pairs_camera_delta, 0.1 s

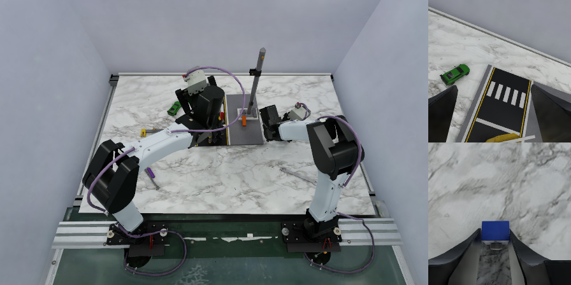R 350 -53 963, 80 -22 56, 54 70 -48, 28. L -60 -179 792, -30 -75 59, 92 -39 -2, 85. Camera 840, 0 -49 -87

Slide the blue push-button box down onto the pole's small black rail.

R: position x=-2 y=-29 z=-34 rotation rx=+3.4 ry=-0.4 rz=+0.8 grip=-28 | L: position x=+0 y=+0 z=+0 grip=+1
